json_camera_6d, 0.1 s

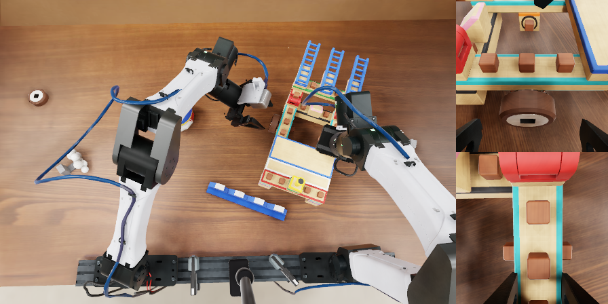R 268 -19 733, 10 -2 99, 94 33 -8, 31. L 96 -95 754, 80 43 41, -35 90 -27, 67. Camera 780, 0 -30 -95
{"right": {"position": [0.268, -0.019, 0.733], "rotation": [0.328, -0.943, -0.055, 0.940, 0.332, -0.084], "gripper": 0.031}, "left": {"position": [0.096, -0.095, 0.754], "rotation": [0.482, -0.075, -0.873, -0.349, 0.898, -0.269], "gripper": 0.067}}

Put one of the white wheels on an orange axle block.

{"right": {"position": [0.268, -0.012, 0.744], "rotation": [0.330, -0.943, -0.046, 0.939, 0.333, -0.080], "gripper": 0.000}, "left": {"position": [0.096, -0.094, 0.756], "rotation": [0.486, -0.077, -0.871, -0.348, 0.897, -0.273], "gripper": 0.068}}
